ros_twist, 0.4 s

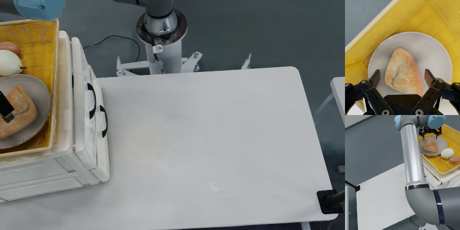R 742 2 404, 15 -1 -99, -9 -100 -1, 88. Camera 823 537 984, -39 -25 -89, -46 89 -4

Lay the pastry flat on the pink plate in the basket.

finished: true
